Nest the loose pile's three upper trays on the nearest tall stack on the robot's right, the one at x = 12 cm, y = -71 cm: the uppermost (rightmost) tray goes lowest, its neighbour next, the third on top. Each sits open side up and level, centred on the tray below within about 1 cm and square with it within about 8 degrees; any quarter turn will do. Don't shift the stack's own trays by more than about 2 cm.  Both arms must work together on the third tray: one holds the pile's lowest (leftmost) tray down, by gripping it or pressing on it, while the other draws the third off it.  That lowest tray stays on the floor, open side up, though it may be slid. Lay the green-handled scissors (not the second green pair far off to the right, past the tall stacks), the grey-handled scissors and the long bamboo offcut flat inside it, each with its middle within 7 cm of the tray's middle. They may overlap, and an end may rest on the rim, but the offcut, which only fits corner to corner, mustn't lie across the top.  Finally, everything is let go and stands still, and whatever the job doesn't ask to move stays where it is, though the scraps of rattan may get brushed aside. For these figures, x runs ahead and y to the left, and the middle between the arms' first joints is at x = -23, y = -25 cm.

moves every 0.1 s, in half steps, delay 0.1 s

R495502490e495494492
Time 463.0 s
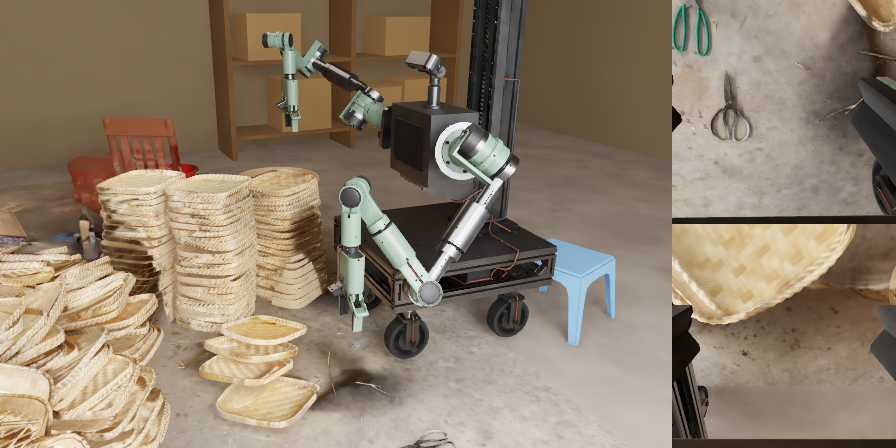C520 R456613817501600503464498593077e466558882 L508689577500600499465501594077e556664577

R480502456499494502500e479480471
R467510417499488502500e458462442
R459524380499484502500e442452410
R458540350499478502500e430452383
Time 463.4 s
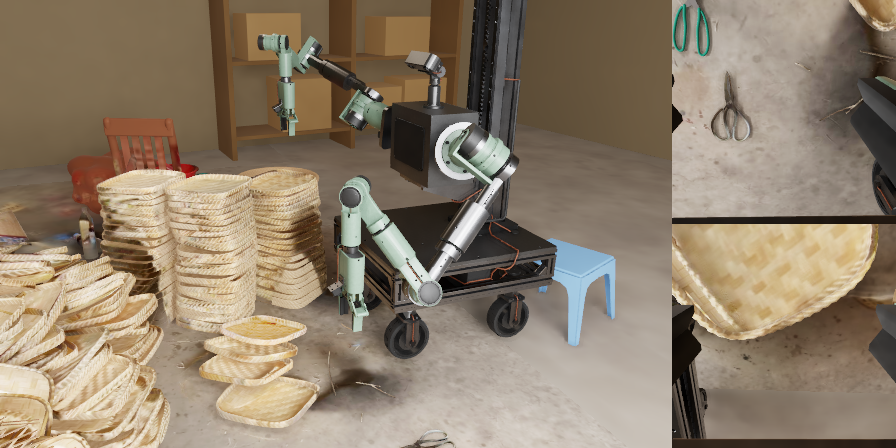C520 R451616801500600504457497590076e458552870 L508689577500600499465501594076e555664577

R468560328497474501500e425462357
R483582315496472499500e427478341
R504600312496470499500e435496329
R524608321495470496500e447512331
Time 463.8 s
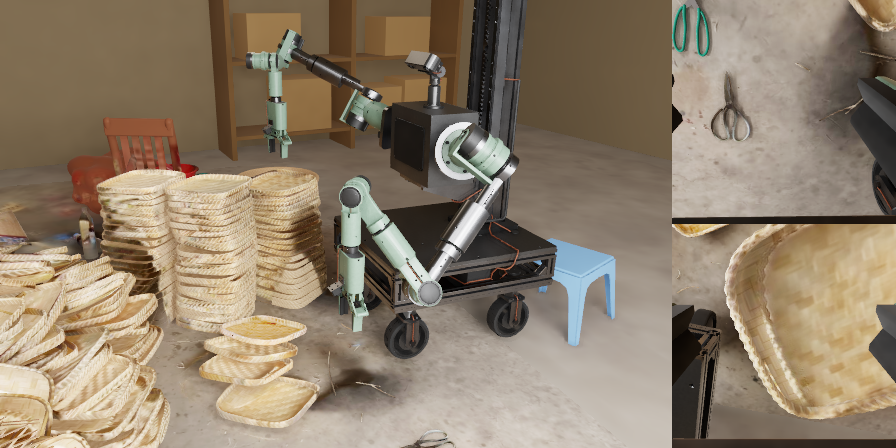C520 R447631768500600502442499581076e445547843 L508689577499600499465501594076e555664577

R540606340493470495500e463526346
R547596368493474495500e476532369
R543574401495480496500e487530401
R528542442496490499500e494520442
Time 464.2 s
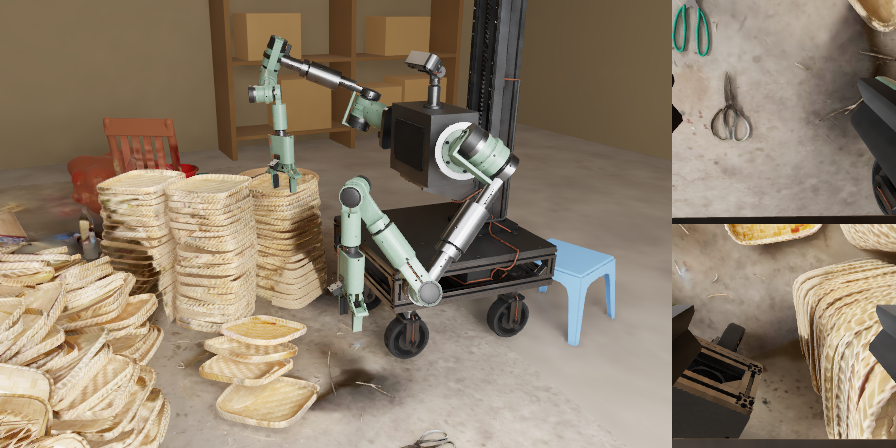C520 R457655734505600498425505566076e437552812 L508689577499600499465501594076e555664577

R508514477e498506482
R496500492
R493496495
R493494495
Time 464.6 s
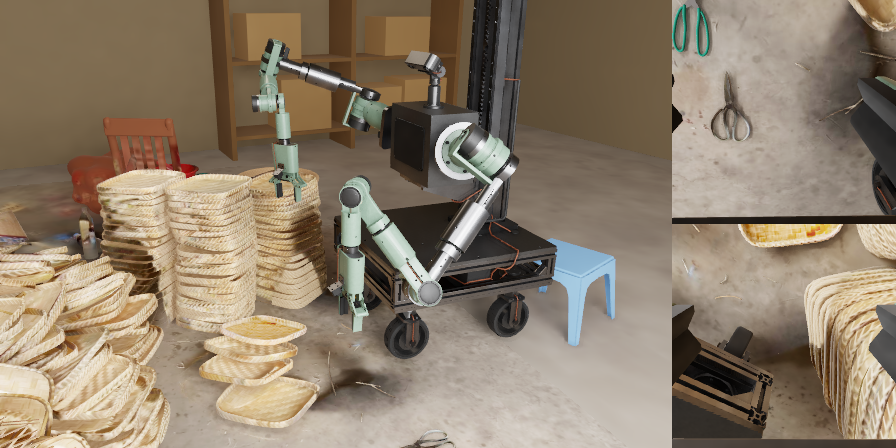C520 R458657732505600498424505565076e436555805 L508689577499600499465501594076e555664577

R496494494
R497498497
hold
R493512489e496510492
R481550459497502501500e491532467
R470604427495504502500e488562436
R466654406492502504500e488594410
R472694396492500505500e497624394
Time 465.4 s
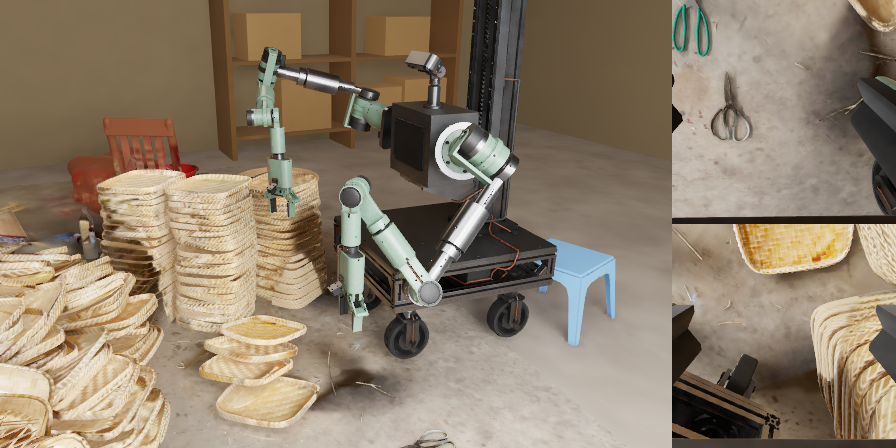C520 R453672720503600494426507567076e435564796 L508689577499600499465501594076e555664577

R488720395491498507500e511648389
R510730404491492507500e529660393
R533724416491488507500e546662406
R554702428489486507500e559650422
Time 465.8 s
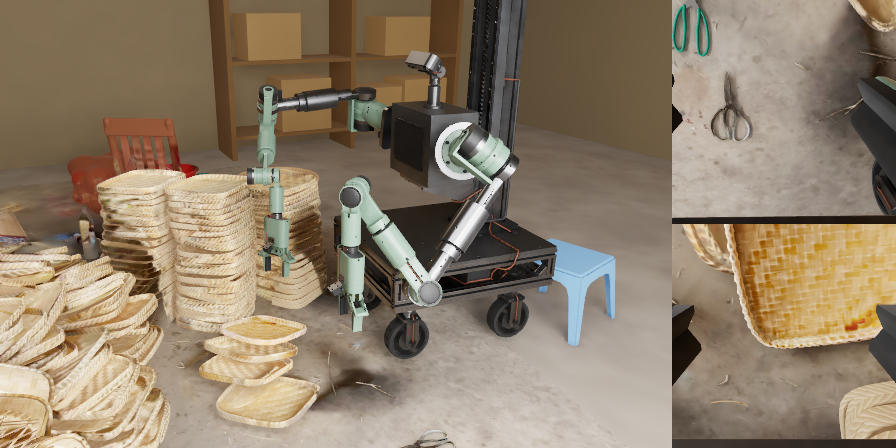C520 R451725696497599485423507563076e440597774 L508689577499600499465501594076e555664577

R568666444489486507500e563626440
R564622460492488505500e554596458
R543570475495492502500e536556477
R520526492e514520492
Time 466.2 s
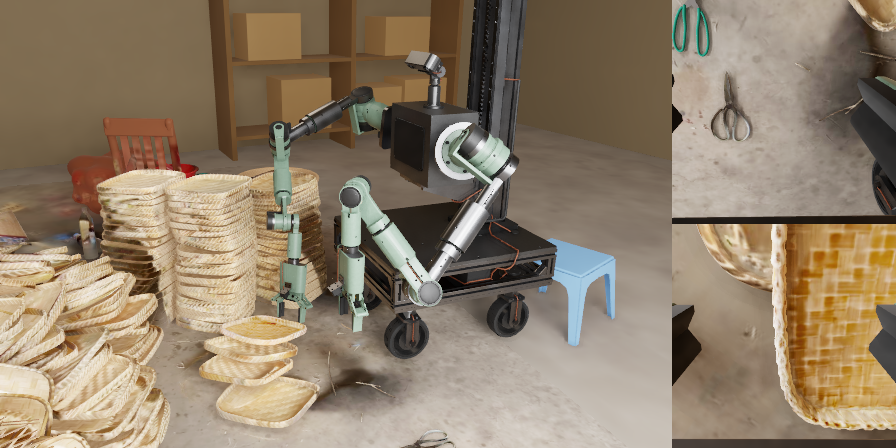C520 R463750687495598479418508556076e450618763 L508689577499600499465501594076e555664577

R504504500
hold
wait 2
R494518493e509518499
R485550484e528548493
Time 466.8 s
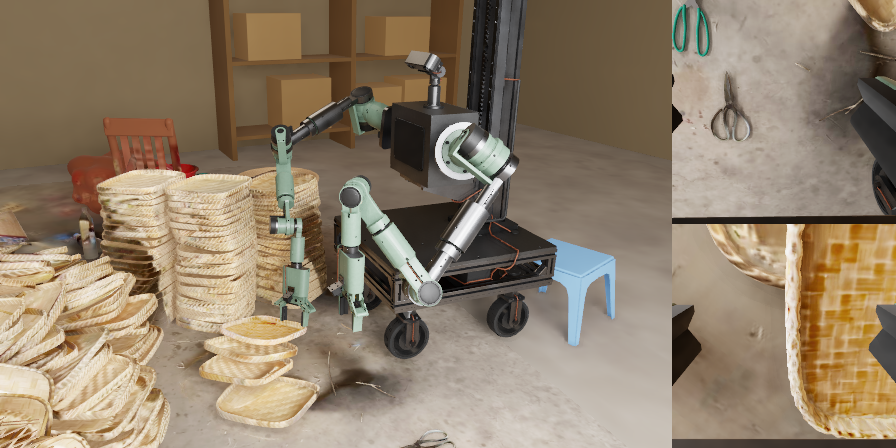C520 R462753686494597478417508555076e453622762 L508689577499600499465501594076e555664577

R488554487e533552491
R500528496e517526495
R503506499
hold
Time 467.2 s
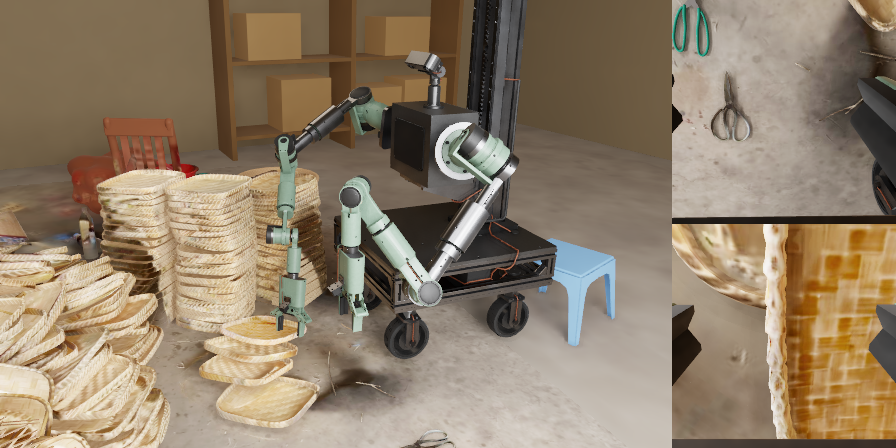C520 R461761685494597478417508556076e456628761 L508689577499600499465501594076e555664577

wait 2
R501500498501500498460
R501500498501500498460
R500500500500500500460
R500500500500500500460
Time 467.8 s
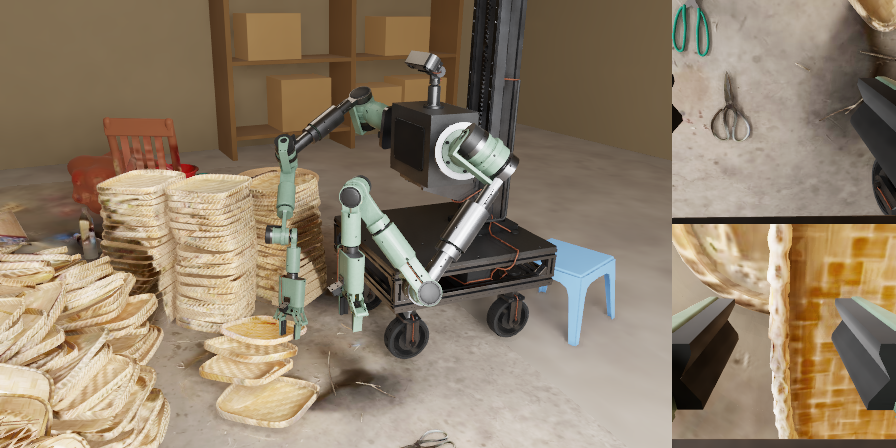C520 R461760684495597478417508556028e456628761 L508689577499600499465501594076e555664577

R500500500500500500472
R500500500500500500487
R500500500500500500495
R500500500500500500495
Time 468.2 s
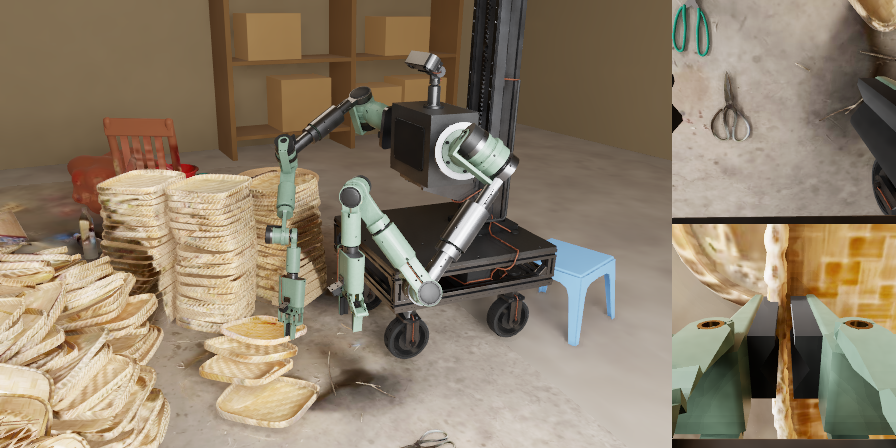C520 R461760684495597478418508556005e456628761 L508689577499600499465501594076e555664577

R500500500500500500495
R501488496
R501478492
R506460485
R511444481
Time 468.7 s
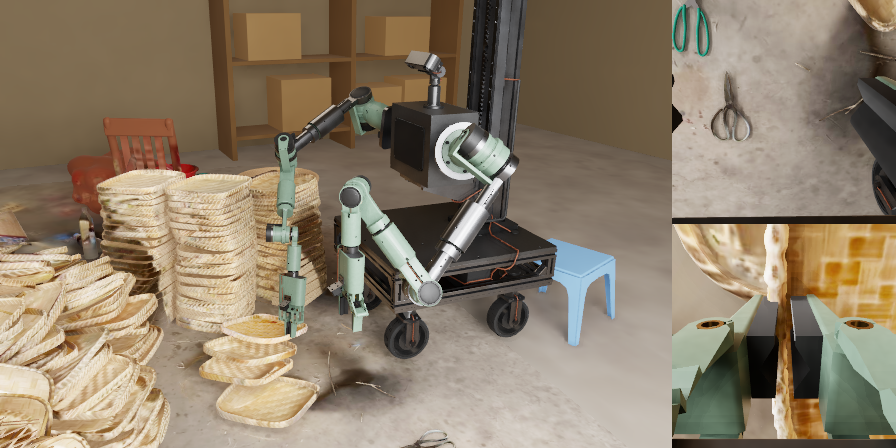C520 R461756683495598478418508557006e455624760 L508689577499600499465501594076e555664577

R519420477
R525402477503500499494
R532398482
R535400485503500499494
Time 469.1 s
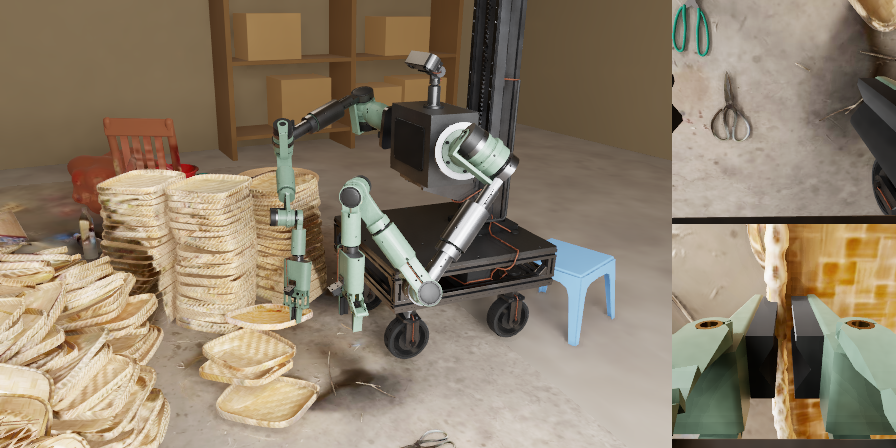C520 R468737678496598480418508556006e452611757 L508689577499600499465501594076e555664577

R537400492505500498494e493438491
R540400496e494440493
R544402501503500497494
R543402505505500498494
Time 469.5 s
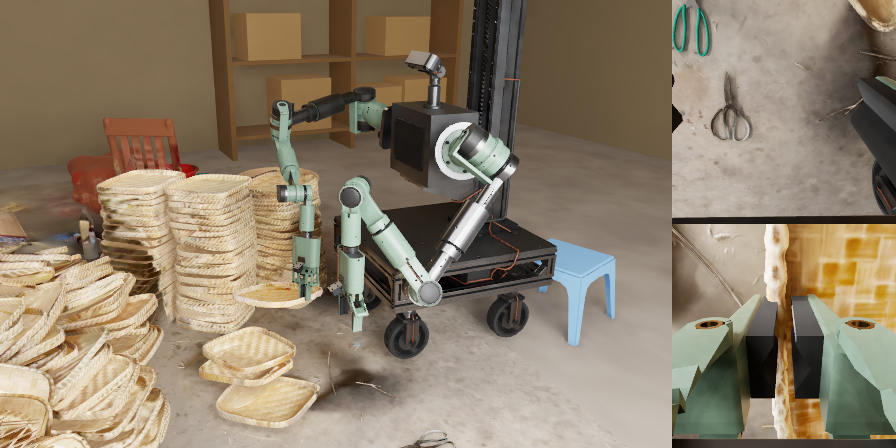C520 R476718678497598482418508557006e451599755 L508689577499600499465501594076e555664577

R541404511505502498494
R544404514505500498494
R542404520505500498494
R543404522506502496494
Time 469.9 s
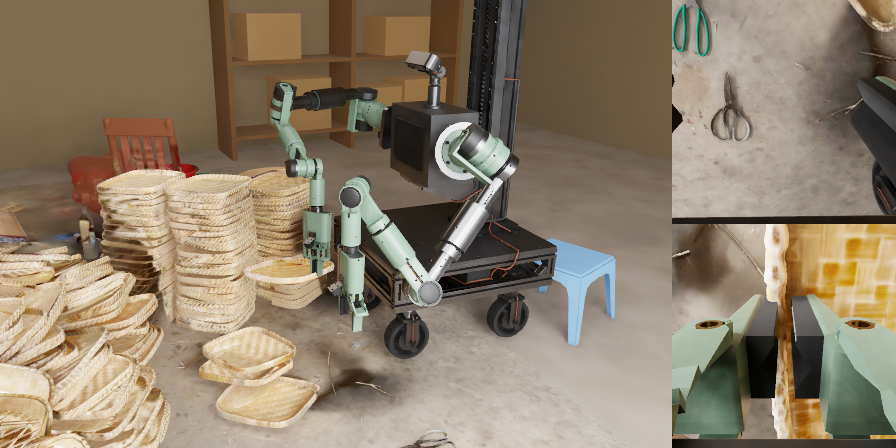C520 R485698681499599487419507558006e451584754 L508689577499600499465501594076e555664577

R541406528506502496494
R539406532505500498494
R535408537505500498494
R534408540505500498494
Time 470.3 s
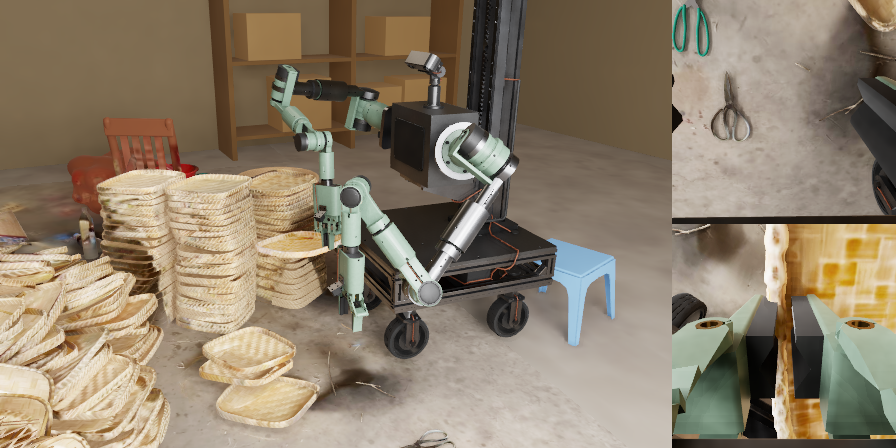C520 R494677687502600491419507559006e452570756 L508689577499600499465501594076e555664577

R530410545505502498494
R529410547503502497494
R525412552503500497494
R523414558505500498494
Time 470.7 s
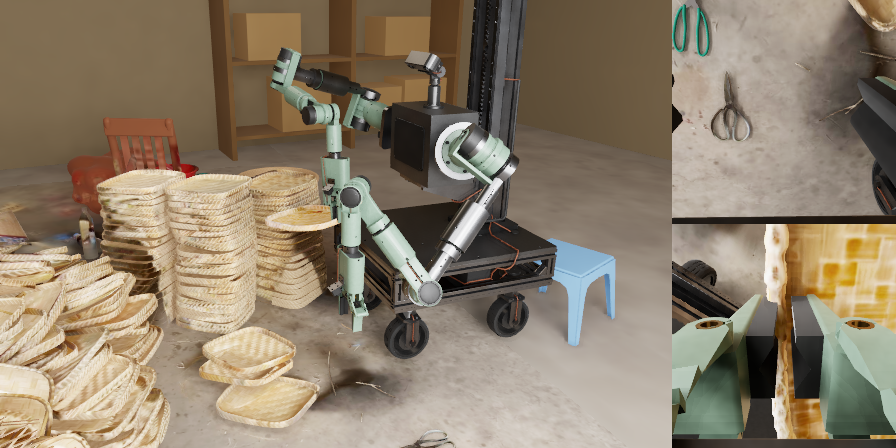C520 R501658698505600495420507560006e452557762 L508689577499600499465501594076e555664577

R520414561
R517416564503502499494
R511420568503502497494
R508420569
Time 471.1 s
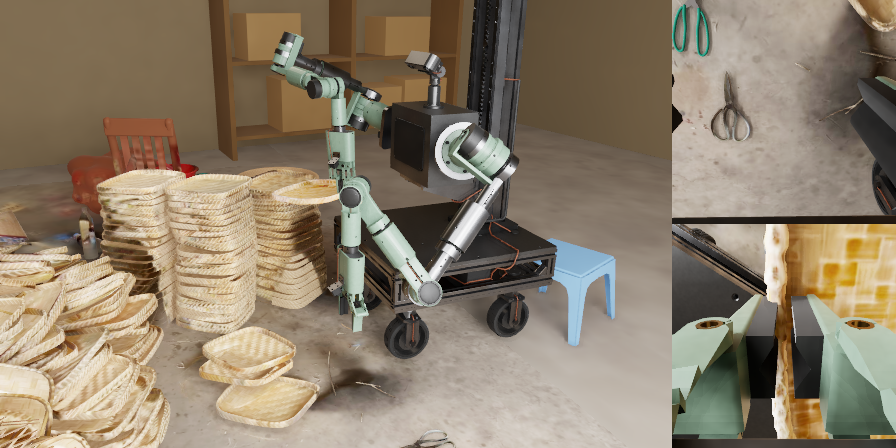C520 R506638713507600499421506560006e452544773 L508689577499600499465501594076e555664577

R505422572503500499494
R502426575
R496428580503502499494
R494430581
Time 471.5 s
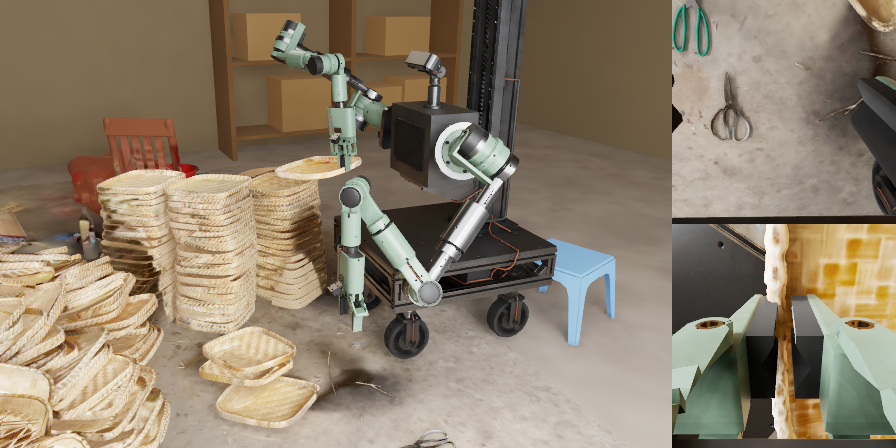C520 R506623728508600500421506561006e451536786 L508689577499600499465501594076e555664577

R491434582
R488436585
R486446572
R487458559
